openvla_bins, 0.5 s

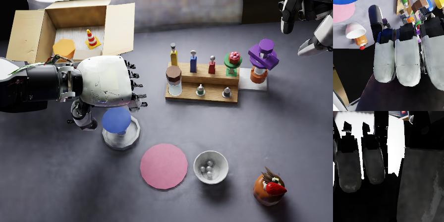R 229 -129 624, -67 58 47, 38 80 -46, 38, tips 40 103 69, 43 40 74, 22 73 5, 37 71 -9, 48 71 -25. L -106 5 712, 25 81 53, 93 -36 11, 68, tips 42 -119 73, 42 -26 77, 22 -72 11, 34 -72 -3, 47 -70 -18. Camera 712, -8 -47 -88

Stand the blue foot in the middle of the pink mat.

128 128 128 128 128 128 120 128 128 128 128 128 128 128 128 128 128 128 128 128 128 128 129 134 138 128 127 128 205 128 128 128 128 128 128 128 128 128 128 128 128 128 128 128
